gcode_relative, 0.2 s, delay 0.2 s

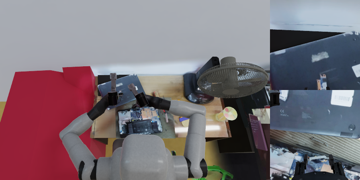R 403 -5 56, 17 7 -98, 43 -90 1, 51. L 491 149 78, 47 -2 -88, 6 -100 5, 45. Camera 50 43 1223, 38 -3 -92, -2 -100 2

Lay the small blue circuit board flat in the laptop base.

T1 G91 G1 X-14.4 Y-24.4 Z-0.5 A0.1 B-0.4 C1.2 S44.4
T2 G91 G1 X3.8 Y-4.0 Z-7.6 A0.0 B0.0 C0.0 S44.1
